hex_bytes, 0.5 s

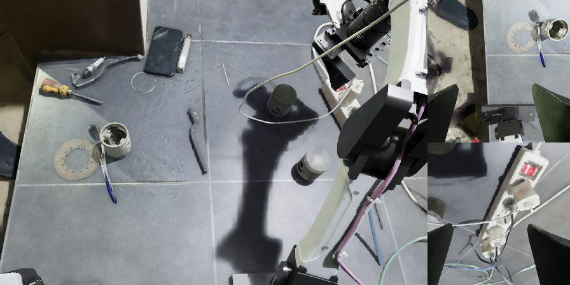R 347 538 434, -4 98 18, 75 -9 65, 87. L -294 409 257, -1 89 45, 100 -1 6, 87. Camera 711, 11 90 43, 99 -12 0

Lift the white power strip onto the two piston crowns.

5F39926DD788A06A1C000800800800800800800000
